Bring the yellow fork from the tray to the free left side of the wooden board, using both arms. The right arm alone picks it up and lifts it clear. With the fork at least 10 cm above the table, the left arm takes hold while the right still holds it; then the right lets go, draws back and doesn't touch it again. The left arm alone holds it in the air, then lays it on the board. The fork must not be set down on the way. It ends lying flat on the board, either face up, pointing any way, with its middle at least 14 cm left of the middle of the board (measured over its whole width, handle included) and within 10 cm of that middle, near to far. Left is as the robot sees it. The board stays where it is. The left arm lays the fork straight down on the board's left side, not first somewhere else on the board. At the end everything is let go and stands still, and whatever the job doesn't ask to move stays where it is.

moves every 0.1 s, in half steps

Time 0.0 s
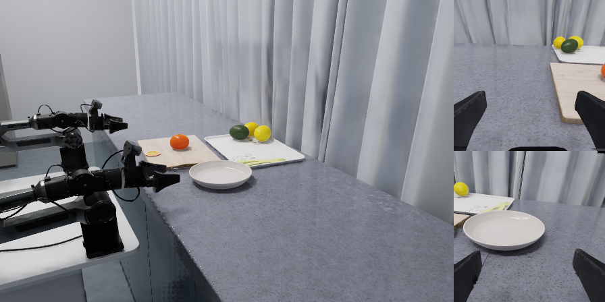C519 R461601494588509546547489412100 L396600624590509542543497410100

R513484512497498516460
R526468524492496531460
R549448539491498540461
R566440550493498543480
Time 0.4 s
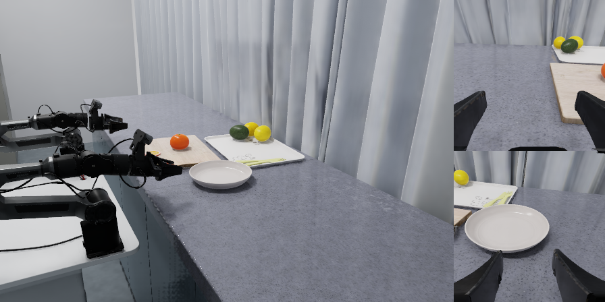C519 R466596498584526547550492414050 L396600624590509542543497410100

R572448554493500539493
R569458553493502533500
R568466549494504530500
R545476530496504518500
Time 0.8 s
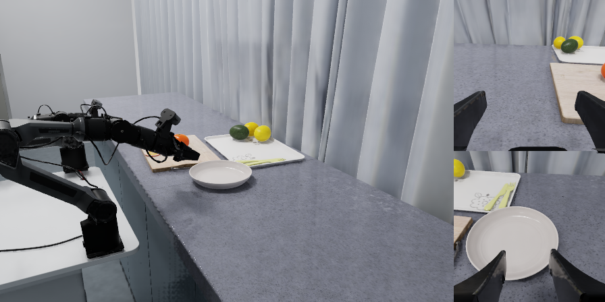C519 R478590507577545545551499414046 L396600624590509542543497410100

R545480530495504515500
R553484538494504517500
R564474546494504517500
R545480530494502513500
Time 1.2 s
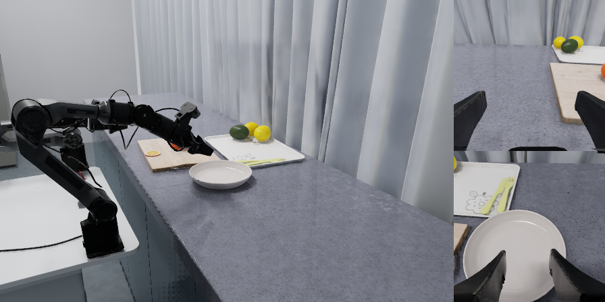C519 R487590514572555541549501413046 L396600624590509542543497410100

R543482529494504513500
R548482536494504513500
R560482546493504515500
R541482529495504510500
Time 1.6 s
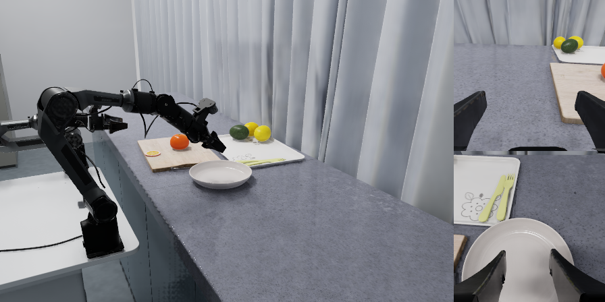C519 R496590521567564538548501412046 L396600624590509542543497410100

R540484528495504510500
R545486534494506513500
R556484545493506515500
R534482528497504510500
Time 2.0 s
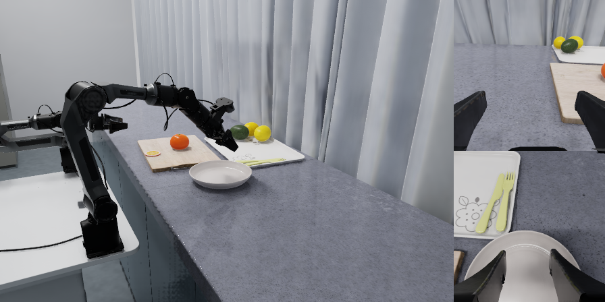C519 R505592529561572533547501412046 L396600624590509542543497410100

R531484527496504508500
R536486533495506510500
R547486544492506514500
R527478526495506508500
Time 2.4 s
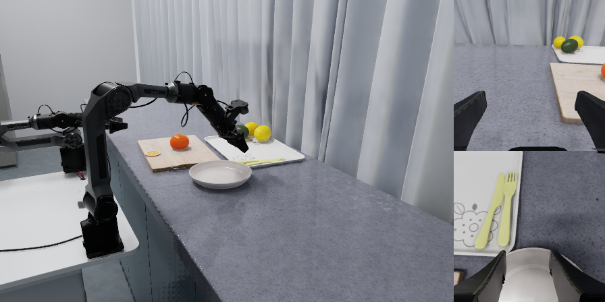C519 R513596537555578529545501411046 L396600624590509542543497410100

R524482523495506508500
R526482531495506510500
R531484537494506513500
R517478523495504510500
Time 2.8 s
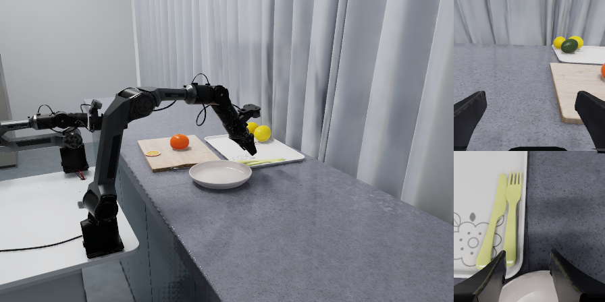C519 R521602545548584524543501410046 L396600624590509542543497410100

R507474514496504508500
R502468510498504505500
R500464511498504505500
R496460508500504504500
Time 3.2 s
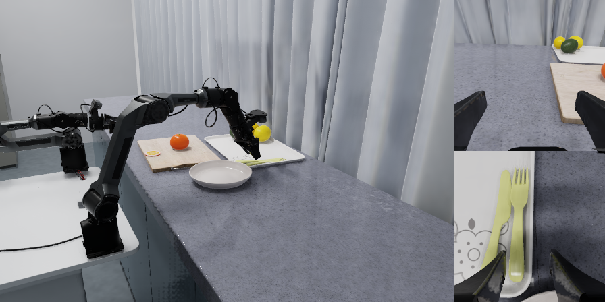C519 R524607550543588520543500410046 L396600624590509542543497410100

R494456502499504503500
R492450496501504502500
R492446495
R491442493502504499500
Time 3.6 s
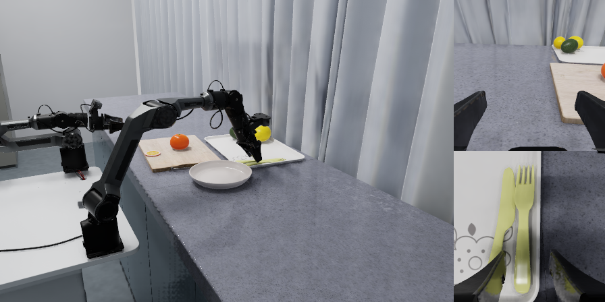C519 R525611553540590518542500409046 L396600624590509542543497410100

R491442493500504500500
R489442493
R485438489
R484432485
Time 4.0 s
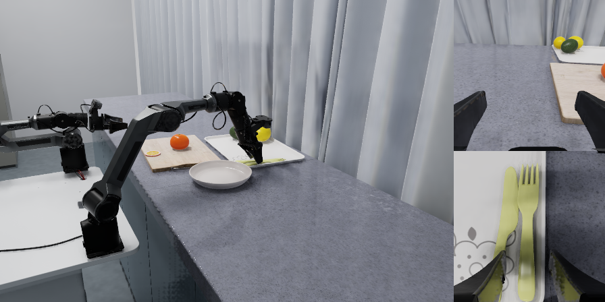C519 R526613555538591517542500409046 L396600624590509542543497410100

R485428482
R485426482504502494500
R485428482502502495500
R485428482502502495500
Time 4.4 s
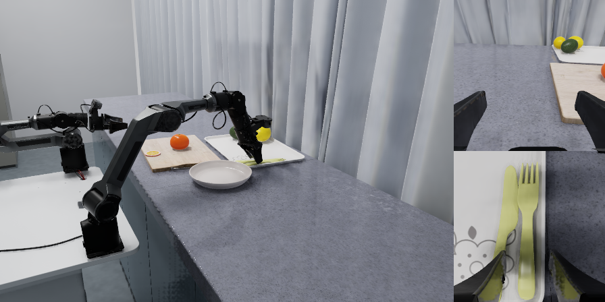C519 R526612554537591516541499409046 L396600624590509542543497410100

R487432483504502494500
R491442488504502494500
R497460493504500494500
R499482496
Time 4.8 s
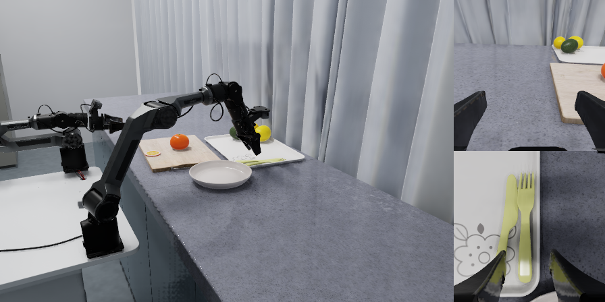C519 R524604553540590518541500409046 L396600624590509542543497410100

R501496497
R501504497
R501506497
R502504499
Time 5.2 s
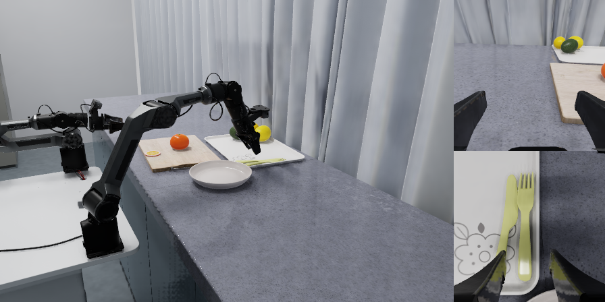C519 R524604553539590518541500409046 L396600624590509542543497410100

hold
hold
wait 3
R511520507499502503478
R518540513496504508478
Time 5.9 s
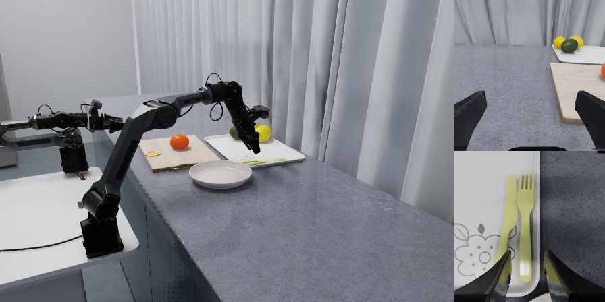C519 R525604554540590518541501409030 L396600624590509542543497410100

R518540513496504508490
R508548505496504508500
R503544501496504508500
R503540501498504507500
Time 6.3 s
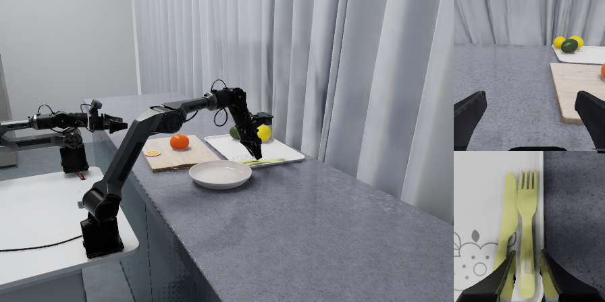C519 R527611555537591516540500408025 L396600624590509542543497410100

R503540501498502505500
R501530502
R500526500
R498524501
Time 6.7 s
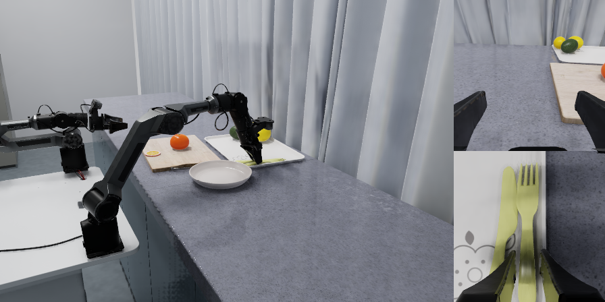C519 R527614555536592516540500408025 L396600624590509542543497410100

R497522499
R497520503
R495518508
R491520510
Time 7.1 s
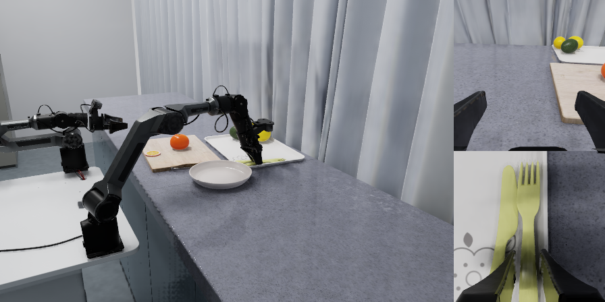C519 R527616556537592516540500408025 L396600624590509542543497410100

R490520508
R491518505
R495516504
R494514502
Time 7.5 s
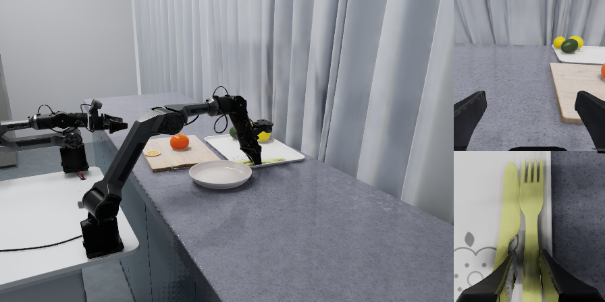C519 R527617556537592516540500408025 L396600624590509542543497410100

R494512502
R496512501
R497508499
R499506498
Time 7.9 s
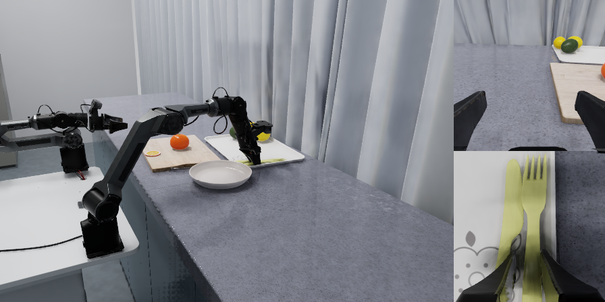C519 R526618557536592516539500408025 L396600624590509542543497410100

R499502496
R499502496
hold
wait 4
R499502498500502500476 L500500500500500500460
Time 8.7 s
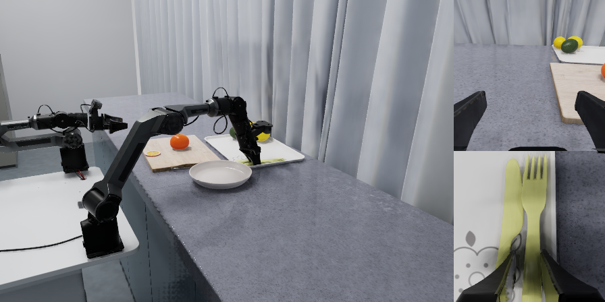C519 R526618557536592516539500408021 L396600624590509542543497410093

R499502498500502500476 L500500500500500500460
R499502498500500500484 L500500500500500500460
R500502500501500502484 L500500500500500500474
R500502500501500502484 L500500500500500500487
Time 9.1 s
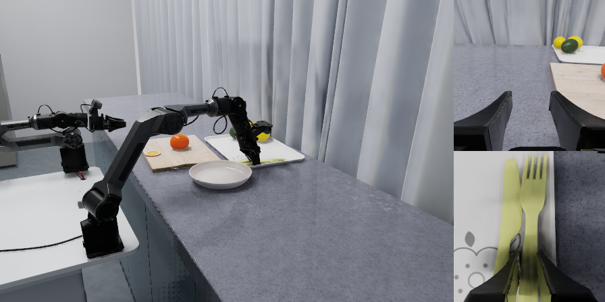C519 R526618557536592516539500408017 L396600624590509542543497410042

hold
hold
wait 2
L505492496484500502500
L511484489468502506500
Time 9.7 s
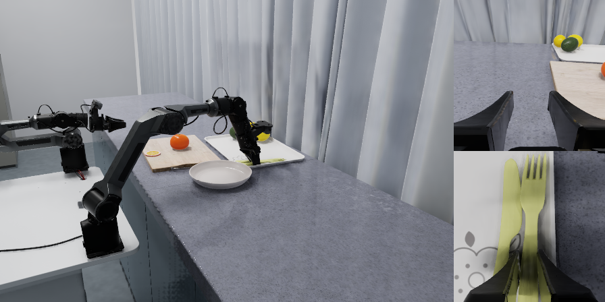C519 R526618557536592516539501408017 L396601624590513542543494410040

R498482501501500497490 L517474483457502505500
R496462501504500494490 L523456481454502502500
R482440509511500494490 L526452478458504501500
R467416515519500495490 L528456477460504502500
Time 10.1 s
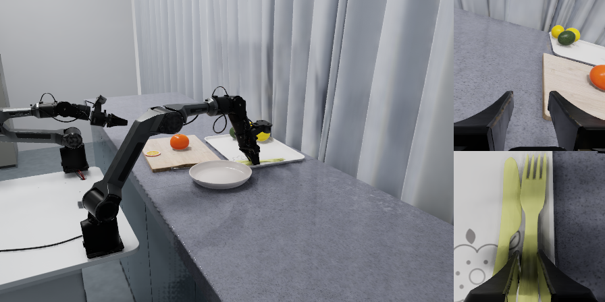C519 R525616556536592516539501408017 L399599621589527536543474414040

R465410520523500493490 L524460478468504501500
R452412531529500498490 L524462478468504501500
R441422541534498504490 L526462478468504501500
R435426548537498507490 L528462477468504501500
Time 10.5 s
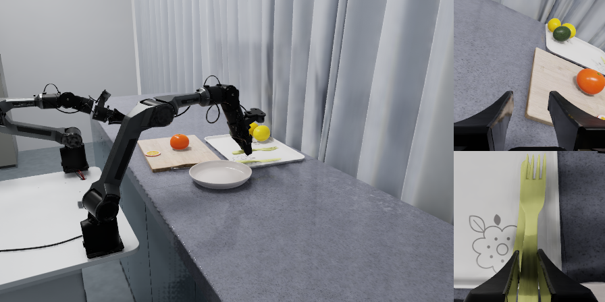C519 R518606558533591526537513408017 L402596618588536530544460419040

R428428553540498511490 L531460474466506500500
R423432552541500512490 L533460468464506501500
R433440549537500512490 L530462472468506501500
R431442549538500516490 L533462468465506503500
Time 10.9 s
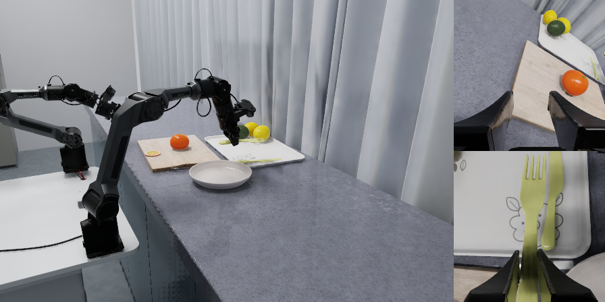C519 R506599562524589540534531411017 L406593615588543521544448427040

R427442549541502519490 L538460464463508503500
R438448545536502516490 L533462468467506502500
R434446546539504518490 L536460465464506501500
R428444546540504521490 L538460460460508502500
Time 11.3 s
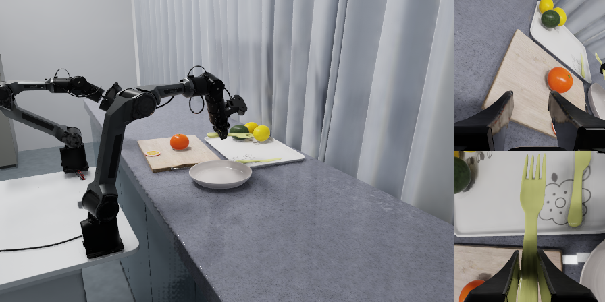C519 R496594566515584552528547416017 L411590610586549511544437436040

R441450541535504519490 L533462464467506502500
R438446540538504522490 L536460461465508503500
R430442541542506527490 L543456454458510503500
R448452537534506522490 L533462458467510502500
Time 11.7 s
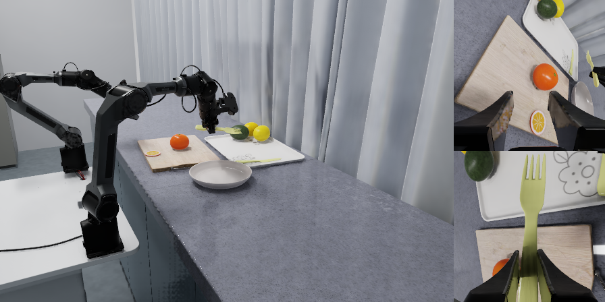C519 R486589569506577564519562424017 L417587607585553501546428448040

R448448537534508523490 L536458454462510501500
R441444535538510528490 L543454450456512504500
R432438534543512535490 L552446440449514502500
R430432535545512539490 L554442435446514503500
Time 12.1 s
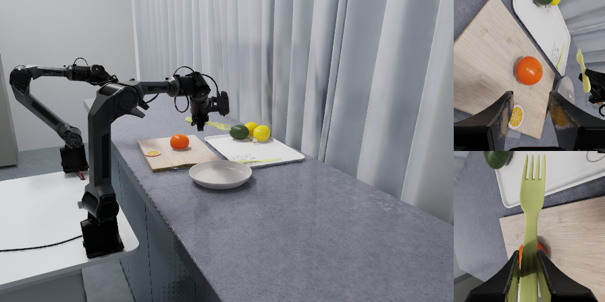C519 R477584571498567574505574433017 L424584602582555488547421461040

R435430531543514541490 L554440435445516501500
R440432527544514543490 L555438430443518502500
R447434524542516544490 L554436428443520502500
R452436520541516547490 L554430428442520500500
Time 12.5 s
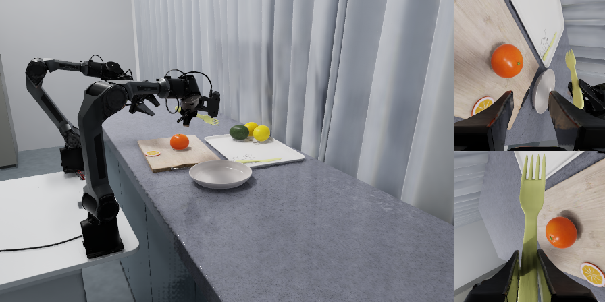C519 R468576572492552585484584448017 L435580597579554471551416481040

R459438515539518547490 L552428429440520499500
R464440511539518547490 L550424428439522497500
R474454512528512534490 L527430436454520496500
R480460510525510533490 L522426438457520493500
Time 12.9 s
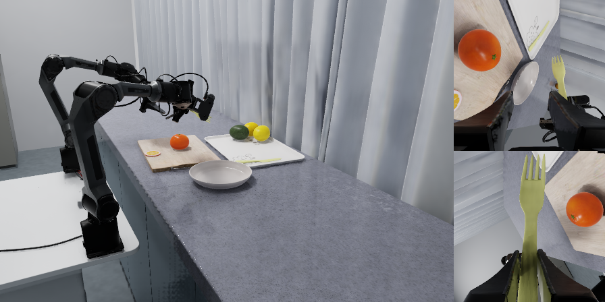C519 R464570572493538592464586462017 L446578594577549459553415499040

R484462508525510533490 L520424439457520493500
R483464506525510533490 L520422439456522491500
R486468509521508526490 L507426444464520490500
R489474511515504518490 L499424447468520489500
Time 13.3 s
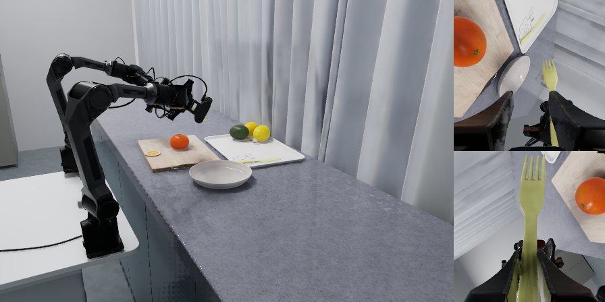C519 R463568571495530595453584471017 L452577592576544452555417510040

R492480512511500513490 L497422448468520489500
R492484512509498512490 L497422448468520489500
R492486512509498512490 L495422446470520488500
R492484512509498512490 L491420448472520487500
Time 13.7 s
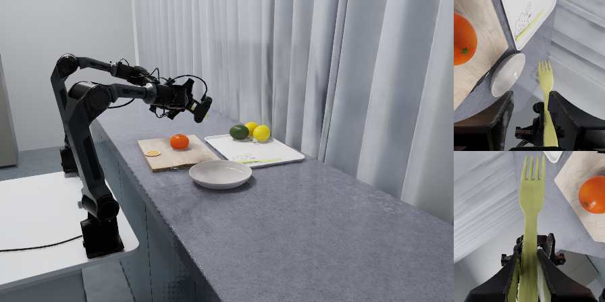C519 R463566572496528596451583474017 L455576591576541449555418516040

R491488510508498510490 L490418446471522485500
R493494509505498507490 L488416447469522486500
R496498506 L485418448473520485500
R497502503 L479418450477520485500
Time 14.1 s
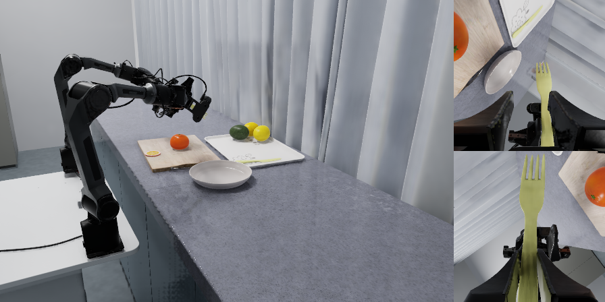C519 R462565573495525597449582476017 L458576591575538446556419520040

L475418450479520484500
L473420450481520484500
L471420451482520485500
L471422451482520485500
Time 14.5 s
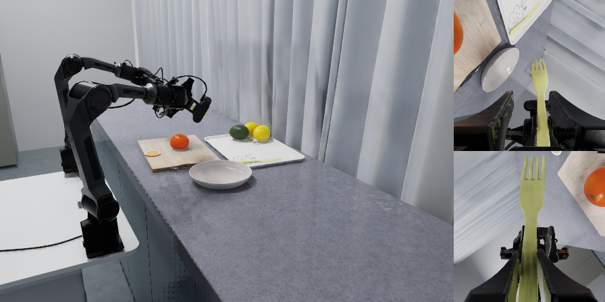C519 R462565573494525597448582476017 L458573590575536445555419522040

L470430456484518487500
L474448465488516490500
L480468475492512495500
L487486483495508498500
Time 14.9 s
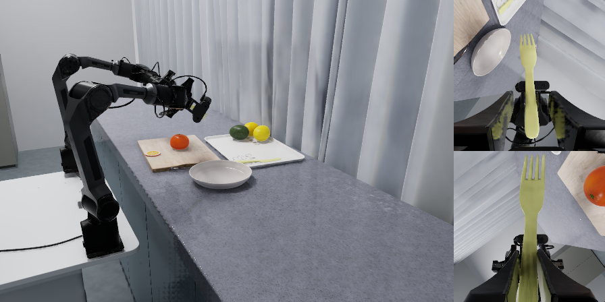C519 R462565573494525597448582475017 L456566585573529438552418523040

L493496492
L497500497
hold
hold
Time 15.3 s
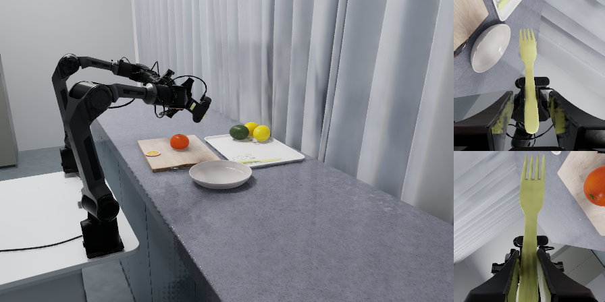C519 R462565573494525597448582475017 L455565584573528437552418523040

hold
hold
L520510484499502503488
L538516471497504503488
L540516474497504503494
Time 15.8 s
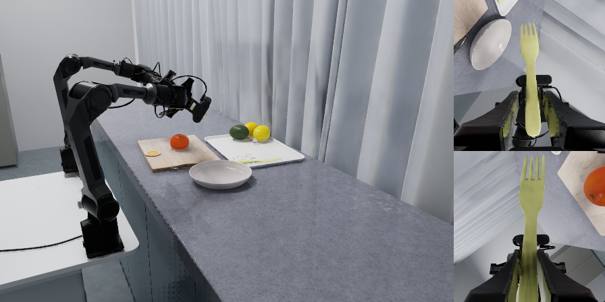C519 R462565573494525597448582475017 L457566581570528435553418523029

L542518480497500503500
L540516481496500501500
L538514481
L533512485498500501500
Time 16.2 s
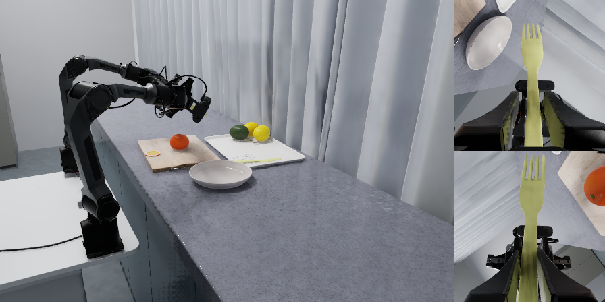C519 R462565573494525597448582475017 L462569577569527433555420524028

L526508490
L522506492
L521506492
L521504492
